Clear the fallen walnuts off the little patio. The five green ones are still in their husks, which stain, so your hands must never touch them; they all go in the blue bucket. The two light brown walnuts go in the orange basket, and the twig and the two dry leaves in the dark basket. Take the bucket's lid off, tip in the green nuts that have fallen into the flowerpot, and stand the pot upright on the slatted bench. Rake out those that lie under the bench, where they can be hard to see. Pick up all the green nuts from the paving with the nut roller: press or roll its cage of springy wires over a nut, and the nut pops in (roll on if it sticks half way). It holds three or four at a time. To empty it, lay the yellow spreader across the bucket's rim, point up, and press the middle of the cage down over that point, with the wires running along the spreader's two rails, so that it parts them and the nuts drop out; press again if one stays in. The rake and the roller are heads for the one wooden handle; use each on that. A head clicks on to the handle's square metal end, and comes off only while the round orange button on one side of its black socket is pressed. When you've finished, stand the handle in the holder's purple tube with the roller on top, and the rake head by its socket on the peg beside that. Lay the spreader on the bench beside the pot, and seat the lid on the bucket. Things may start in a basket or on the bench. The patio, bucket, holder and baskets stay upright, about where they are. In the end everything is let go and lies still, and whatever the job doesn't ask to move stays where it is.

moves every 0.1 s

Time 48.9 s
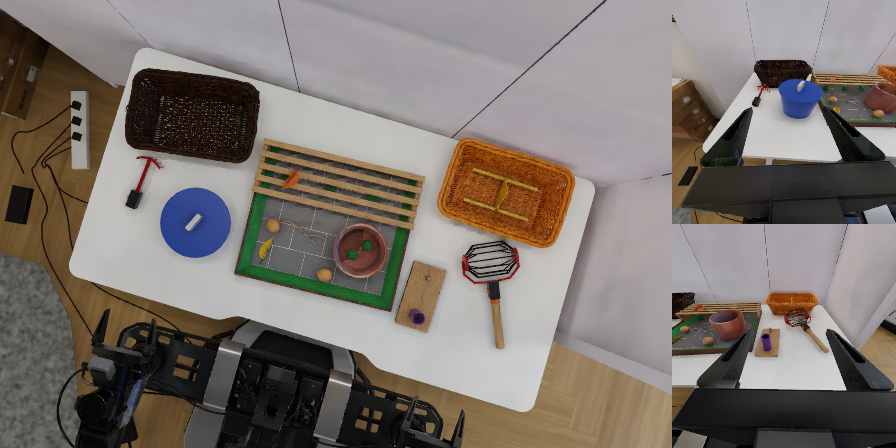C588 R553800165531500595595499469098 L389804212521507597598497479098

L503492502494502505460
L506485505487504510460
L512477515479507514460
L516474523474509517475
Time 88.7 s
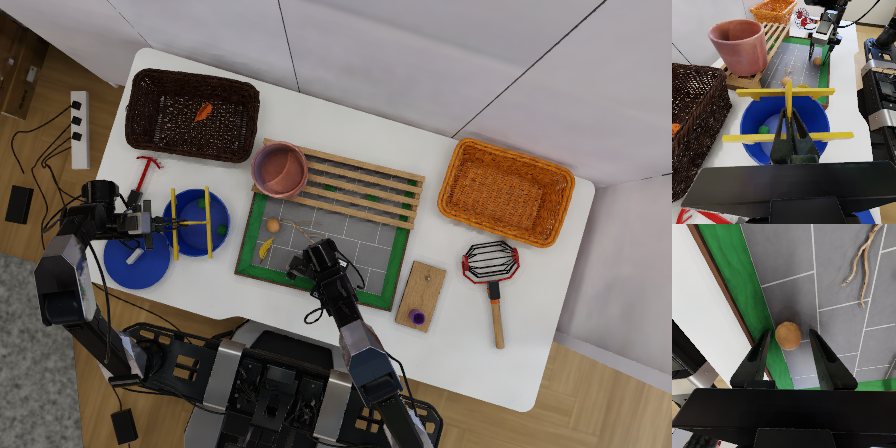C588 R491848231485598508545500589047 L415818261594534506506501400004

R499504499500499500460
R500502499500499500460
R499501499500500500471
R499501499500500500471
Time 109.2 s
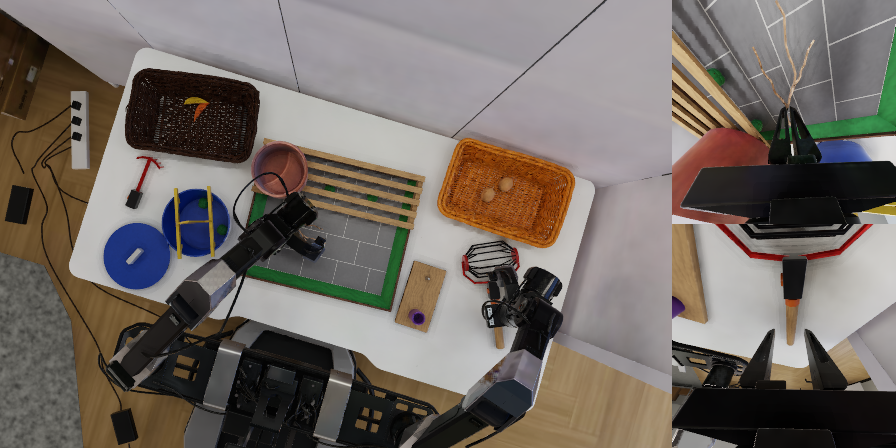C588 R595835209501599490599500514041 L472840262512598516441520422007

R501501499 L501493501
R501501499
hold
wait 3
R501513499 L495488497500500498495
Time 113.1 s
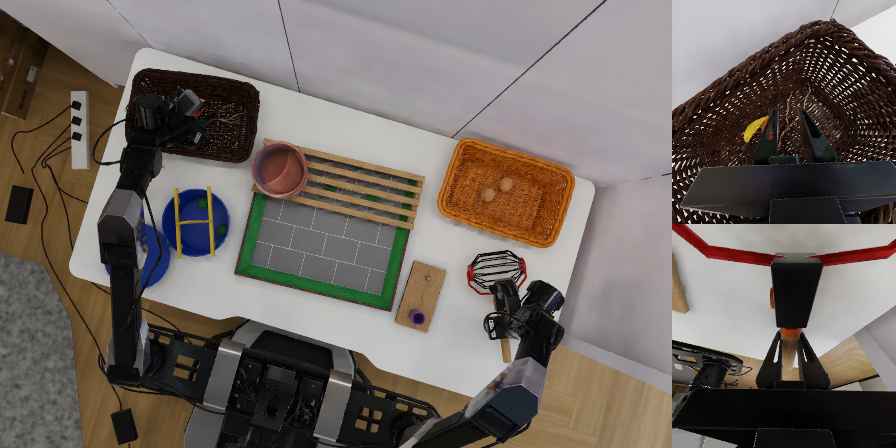C588 R597839202501599489599500515018 L425836331557562554568500427029

L495473495
L490454492501499500507
L486441490501499500507
L472446478497495503500
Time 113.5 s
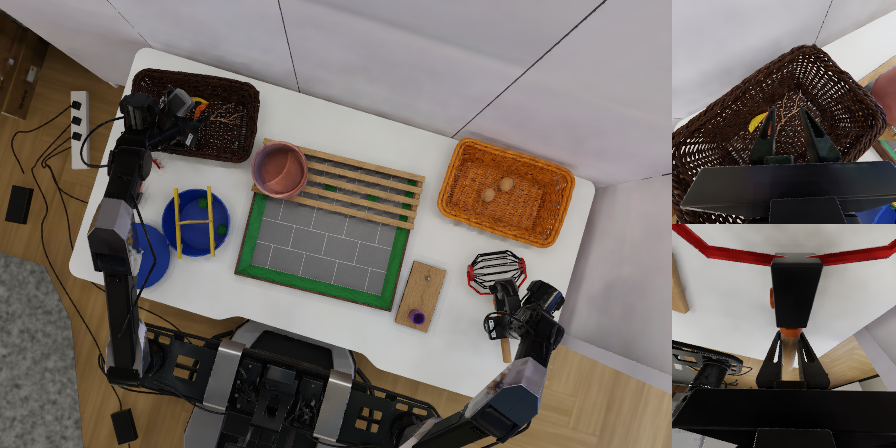C588 R597839202501599489599500515018 L422821327556564553569499428035

L460457468493492507500
L451481457488490509500
L448499453486489509500
L447515450484488509500
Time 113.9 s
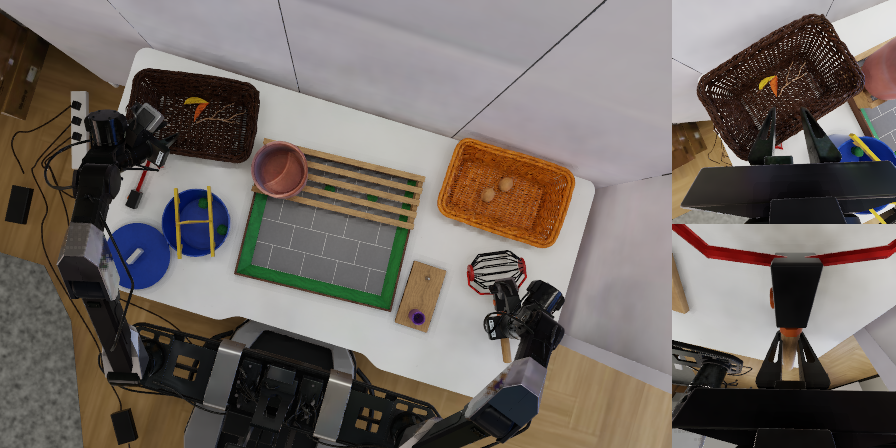C588 R597839202501599489599500515019 L405814311541577550579498438035

L448521450484488509500
L451526451485488509500
L452529451486489509500
L459533458488491508500
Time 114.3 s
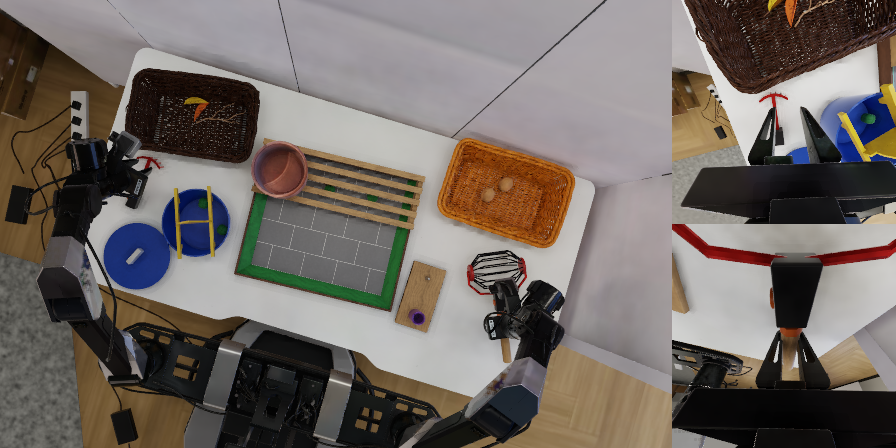C588 R597839202501599489599500515019 L386825293523590538588498452035

L465537465490492506500
L476531476493494504500
L483523482495496503500
L491511492
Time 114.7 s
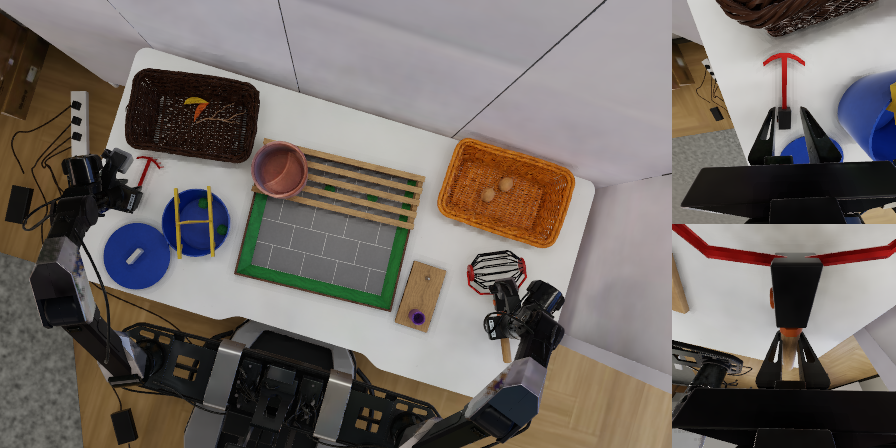C588 R597839202501599489599500515019 L378836285515594531591499458035

L496504496
L498500500
L498500500
L498500500
L498500500
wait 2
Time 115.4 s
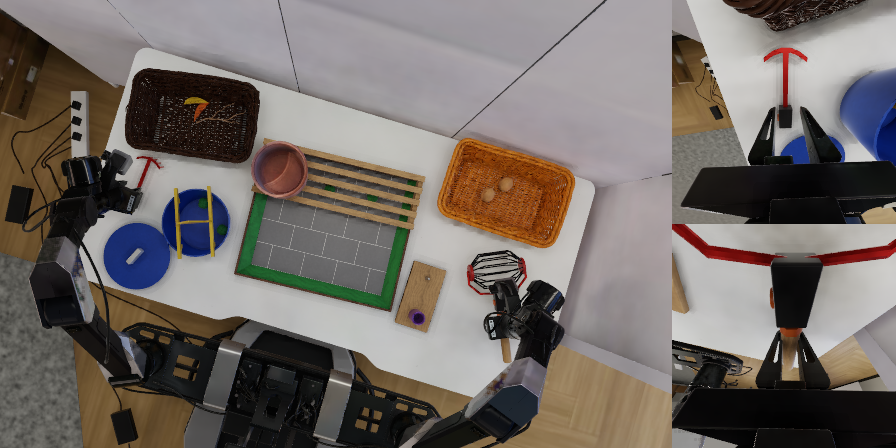C588 R597839202501599489599500515019 L377836284515594531591499458035

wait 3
L501511502
L502523505
L503530505500500500500
L504532503
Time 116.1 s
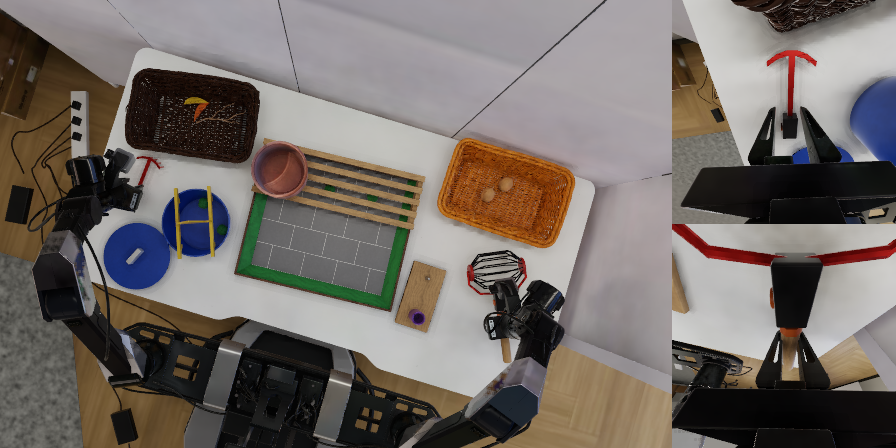C588 R597839202501599489599500515019 L377843287514593533591501459035

L505525503
L505520502
L504512501499500499464
L503506499499500499464
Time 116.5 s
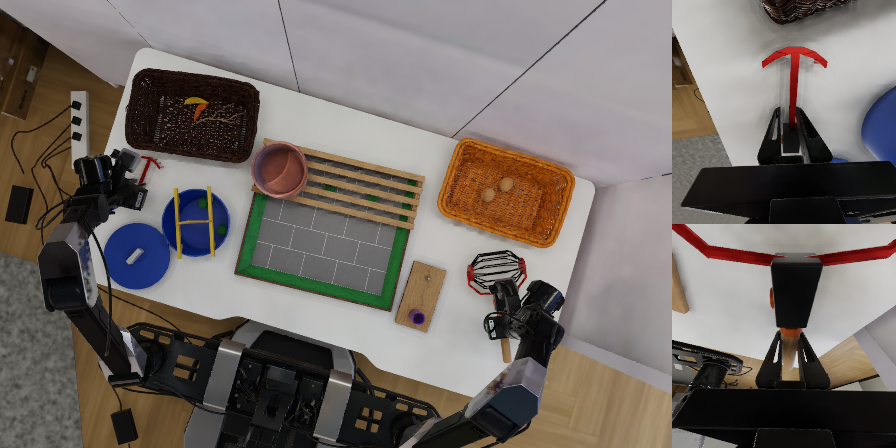C588 R597839202501599489599500515019 L377850288515593533591500459015

L503502499500500500478
L503501500500500500493
L503501500500500500493
L503501500500500499493
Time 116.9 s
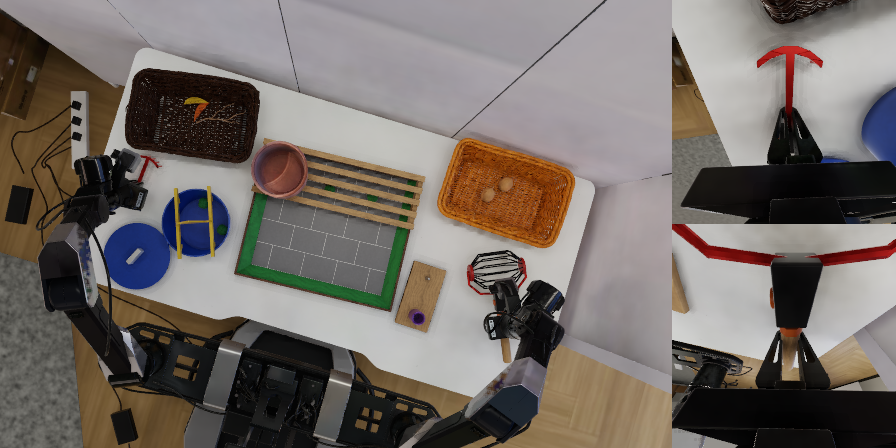C588 R597839202501599489599500515019 L377850288514593533591501459008

L501486497
L499472494
L498464493
L496462497
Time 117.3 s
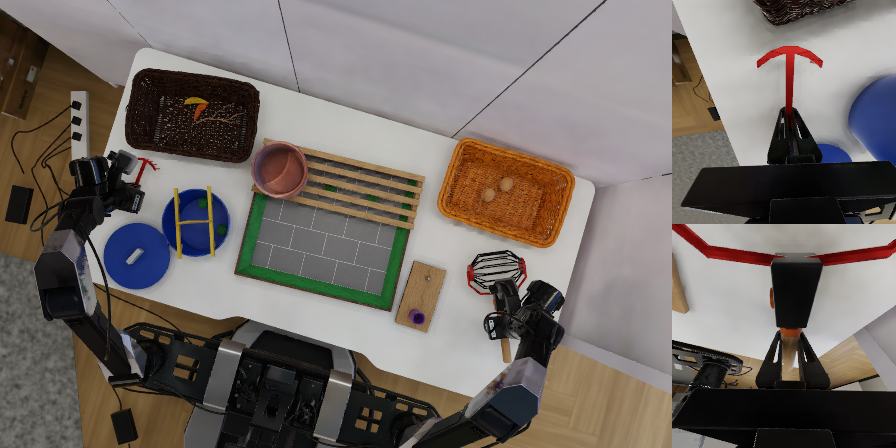C588 R597839202501599489599500515019 L378842285515594531591499459008

L497477498
L497490499
L498497500
L498498500
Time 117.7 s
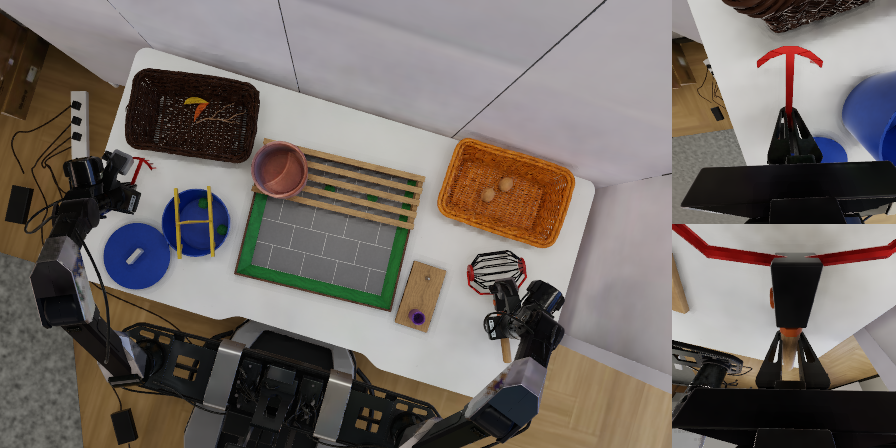C588 R597839202501599489599500515019 L378838285515593533591500459008

L498498500
L498498500
hold
hold
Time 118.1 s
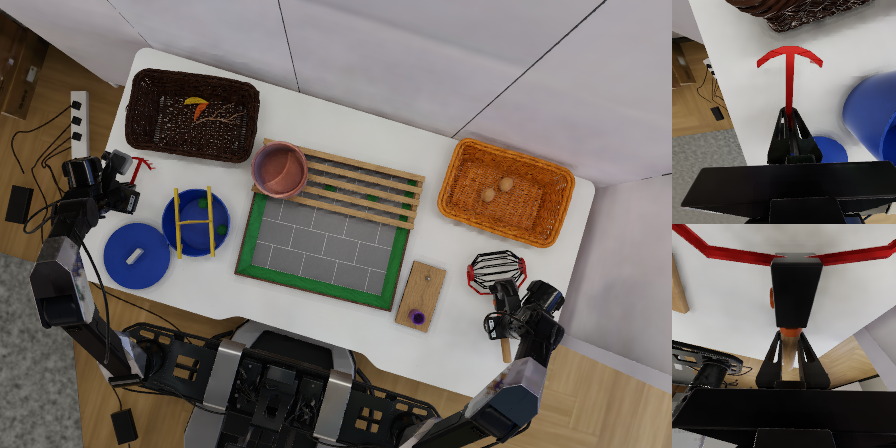C588 R597839202501599489599500515019 L377838285515593533591500459008

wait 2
L507489497500502500493
L514478494500504500493
L526460492501507501493
L535447490502510501493
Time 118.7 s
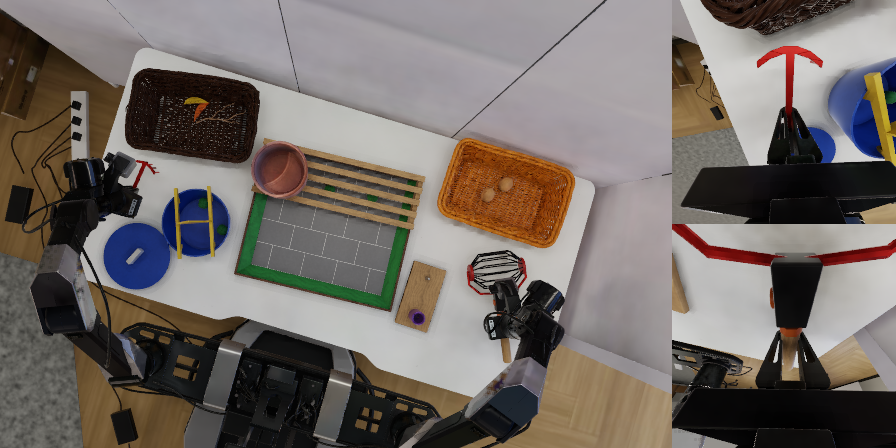C588 R597839202501599489599500515019 L383829281517594530589499454008

L541443488502512500493
L542444487502512500493
L548453484502513500493
L554459482502514500493
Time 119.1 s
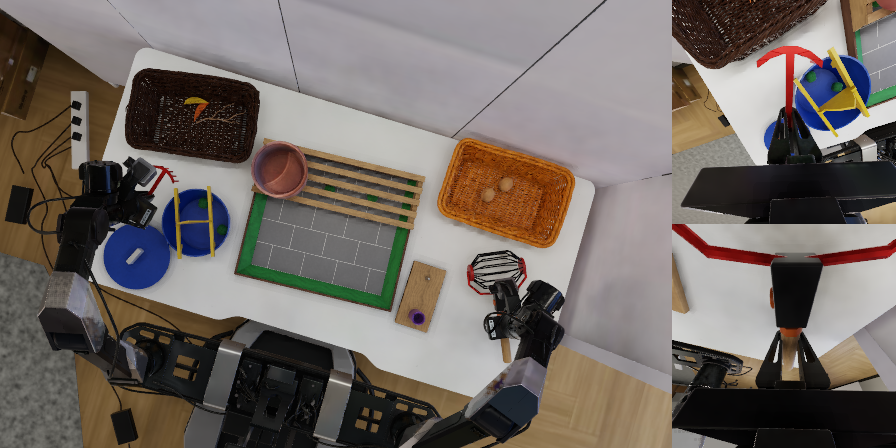C588 R597839202501599489599500515019 L399810275521594527580499440008

L560471478501516500493
L562479477501517500493
L564489474500517500493
L565494474501517500493
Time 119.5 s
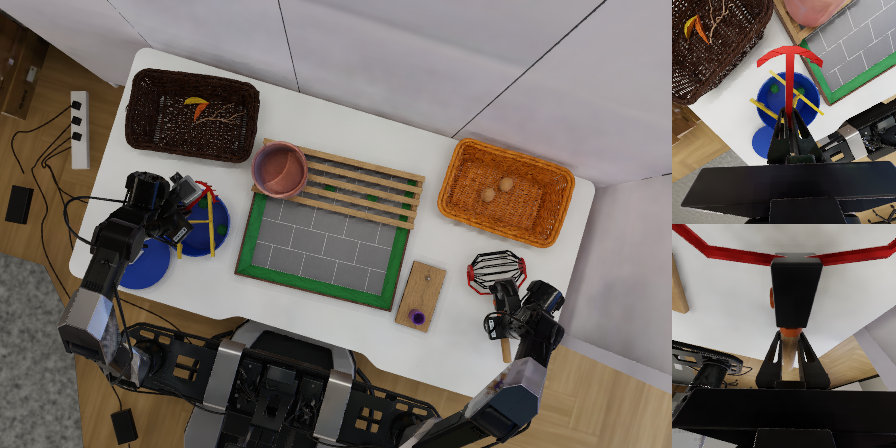C588 R597839202501599489599500515019 L423803267527594522565499424008

L565498473501518501493
L565500474500518501493
L565501474500517501493
L565503474500517501493
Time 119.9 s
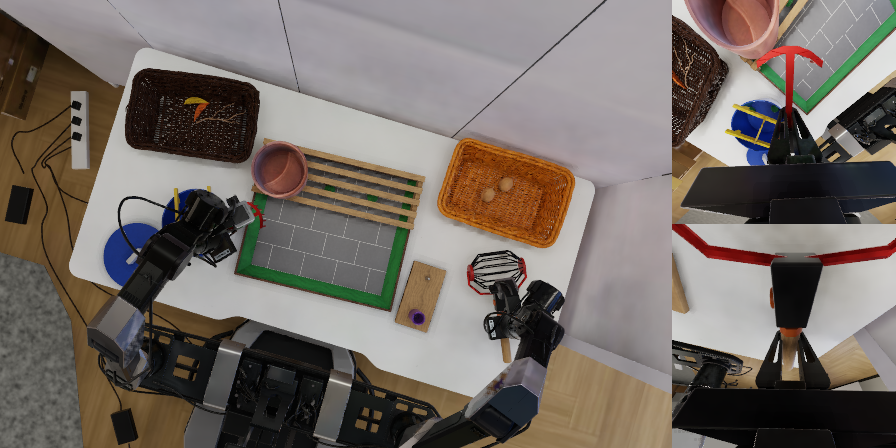C588 R597839202501599489599500515019 L447802257532593516546500411008

L564508473500517500493
L563513474500517500493
L559524475500516501493
L557533477500515501493
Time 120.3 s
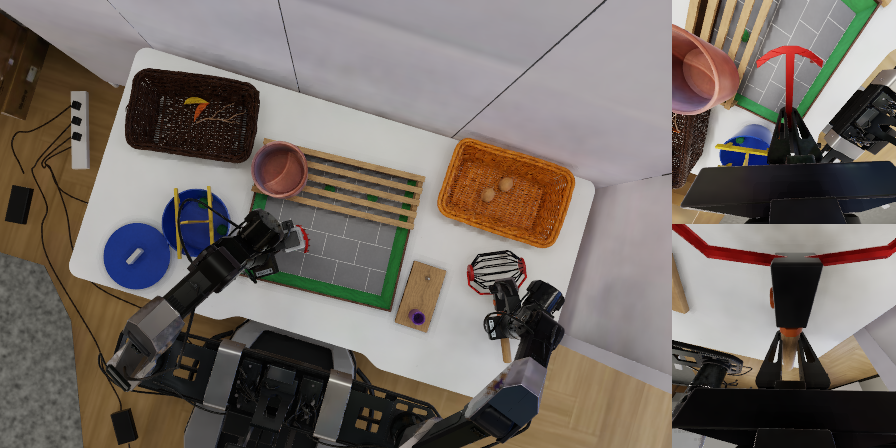C588 R597839202501599489599500515019 L470807248534594509526500403008

L551543479500514500493
L546550481500513500493
L539555481499511501493
L537558481499510502493
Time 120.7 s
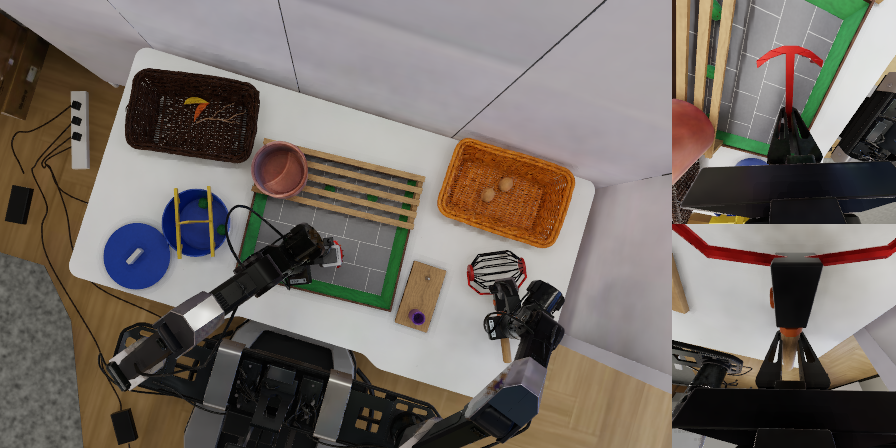C588 R597839202501599489599500515019 L487825242536593504510501401008

L528555485499508502493
L521551488499507501493
L510540493499503501493
L503531496
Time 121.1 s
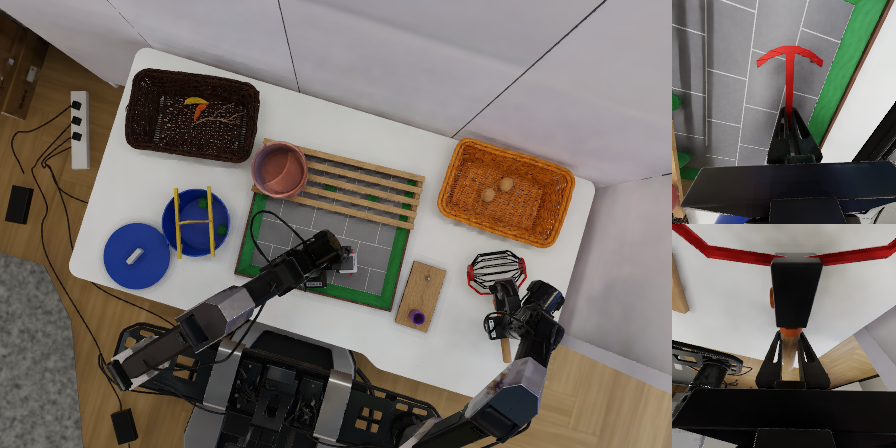C588 R597839202501599489599500515019 L494843238535594501503500400008

L501522498
L501518498
L501510497501501500529
L500506497500500500529
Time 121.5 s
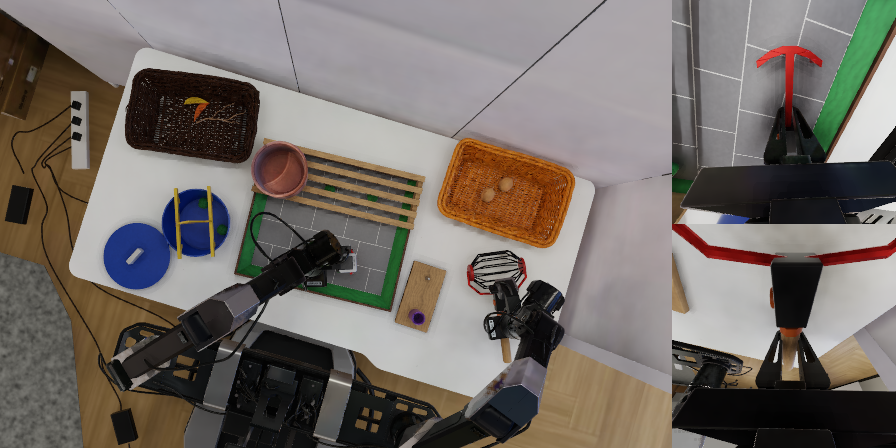C588 R597839202501599489599500515019 L494848238535594501503500400022

L501502497500500500522
L501501498
L501501498
L501501498
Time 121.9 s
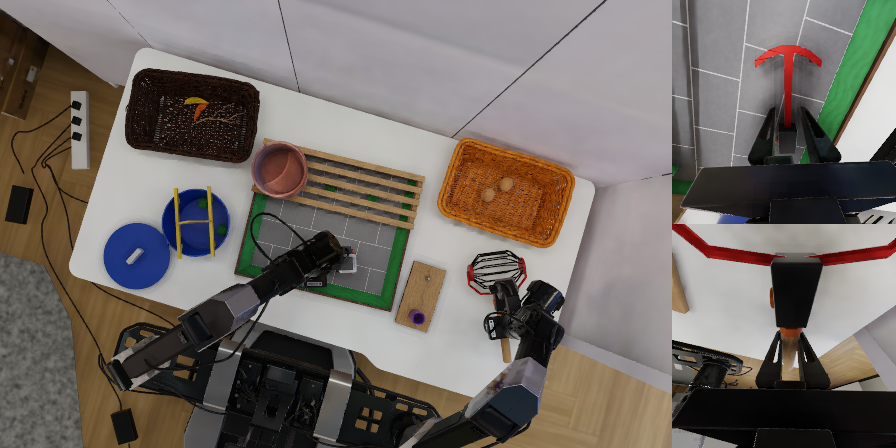C588 R597839202501599489599500515019 L494848238535594501503500400035

L501501498
hold
hold
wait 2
R496488504507504501490 L497486500
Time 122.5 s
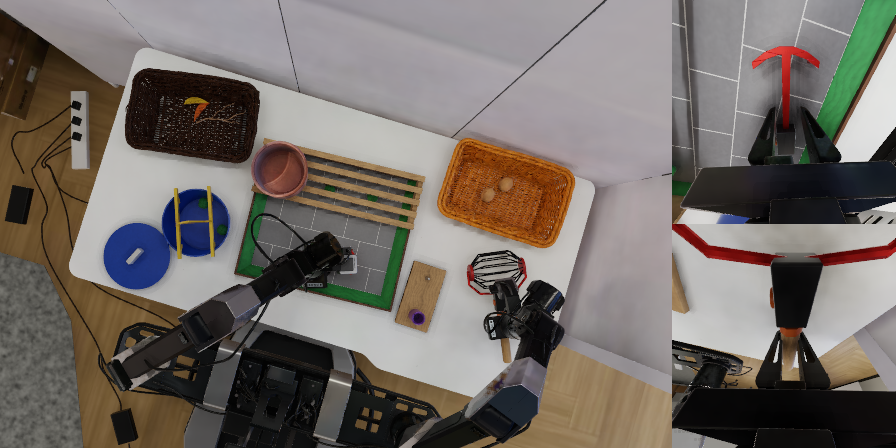C588 R596838202501599490599501515019 L494848238535594501503500400035

R491475508514507501490 L495472500
R486456514523511501490 L496452505494495496510
R482446517529513502490 L499440511488489491510
R478448521531514504490 L500445520481482487506
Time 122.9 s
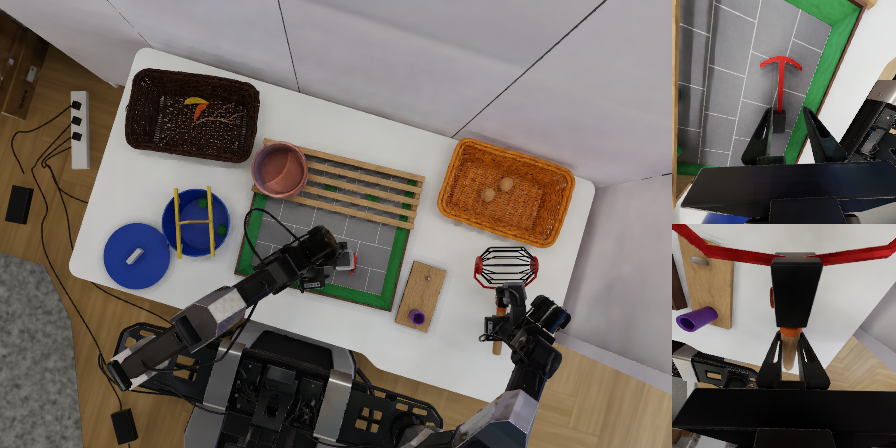C588 R590822209498597522600502499019 L494832238541591491512485402044

R476454523530514505490 L502454524476478485500
R472465525529512508490 L503460525474477485500
R468470528529511510490 L503464524473477486500
R467476529528510511490 L503464524473477486500
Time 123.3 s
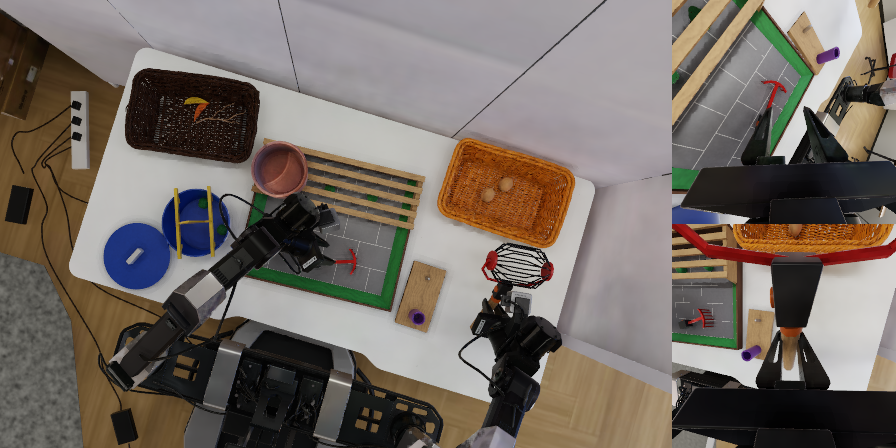C588 R580808220496579561596519482019 L496815245564573476534445424045

R466479529528508511490 L503463523474477486500
R467483527525507510490 L503463524475478485500
R468485525523507510490 L502462521475478485500
R466485526522507509490 L502466520476479487500
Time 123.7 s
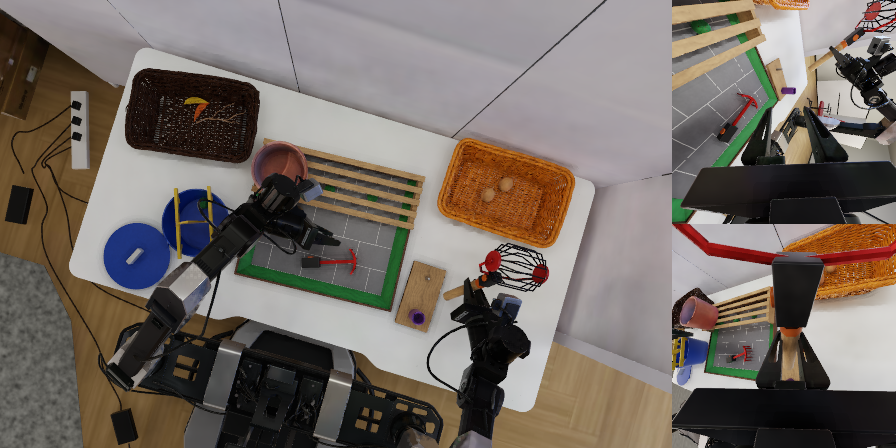C588 R569801231496553585589541479019 L499801253584549477539415464045

R465484527522508508490 L502471517478481488500
R459481531523509508490 L504477516478483489500
R454480534523510509490 L504480515478483490500
R446481537521511509490 L506482515477482491500
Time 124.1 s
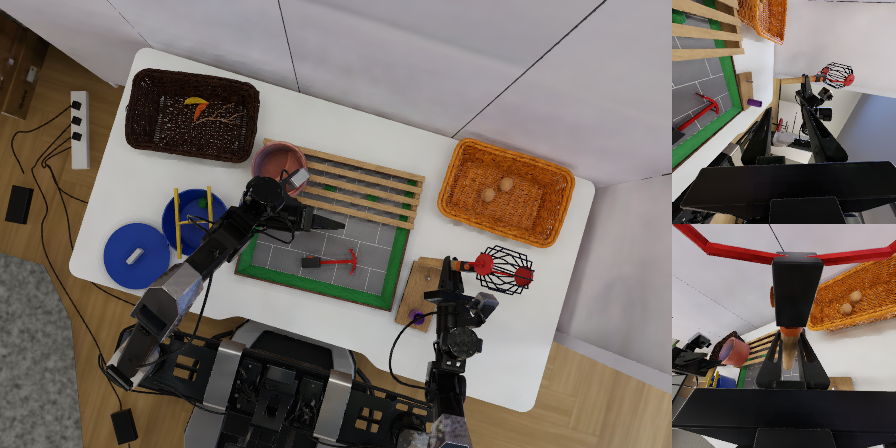C588 R556790244509522597579558479019 L501792259595529487530405506045

R443482538519512509490 L507483515477482491500
R440479539518511507490 L510484515475481491500
R440477539517511507490 L512486515472480491500
R444478537515511507490 L513487512473482492500
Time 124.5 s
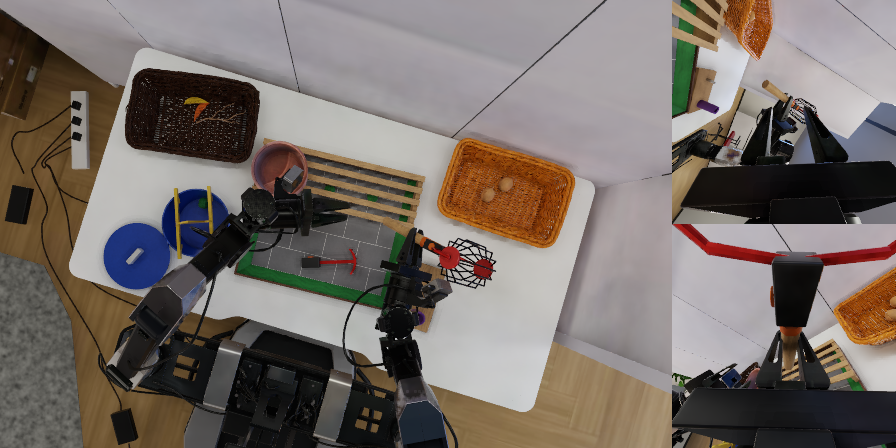C588 R537781258529500596568570480019 L505785266599516507510414550045

R448480534514510506490 L512489511476484492500
R460485526511507504490 L509491509483488494500
R471490518508504503490 L507494506489492496500
R486497509503502502490 L503499504495496499500
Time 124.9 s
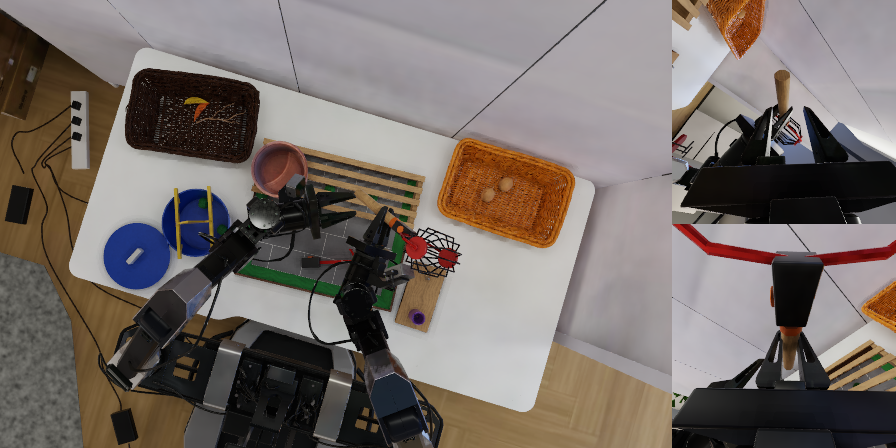C588 R524776267538490592562577483019 L508782269598511519495427569045

R494498504 L501499501
R498500501
hold
R499502500
R499502500
R499502501
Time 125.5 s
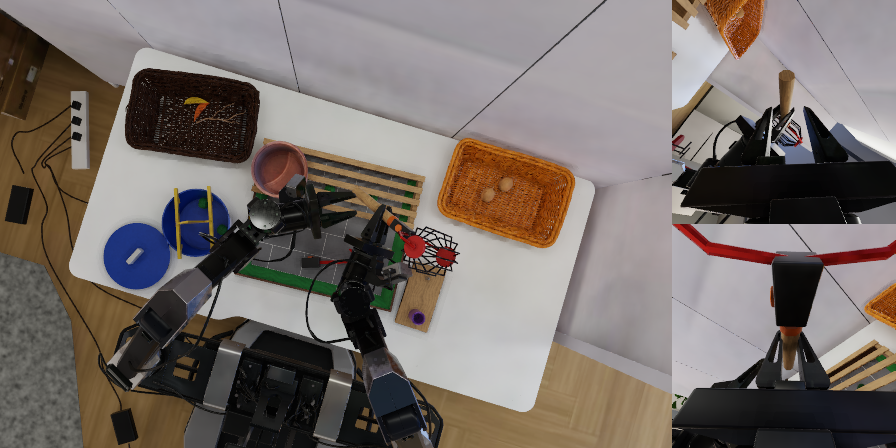C588 R523776267538490592562577483019 L508782269597511519495427569045

hold
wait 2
L511503502
L521504503
L527507503
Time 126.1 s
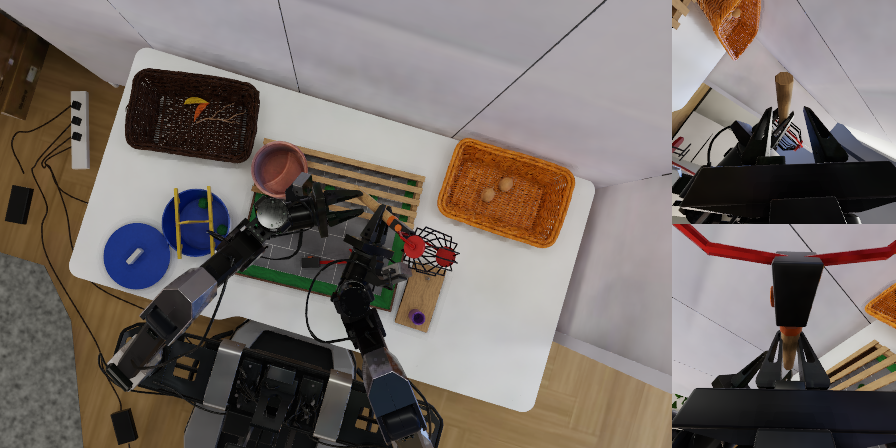C588 R523776267538490592562577483019 L513781270597511520494427568045

L526509503
L521506504
L517503503
L509502502499500499460
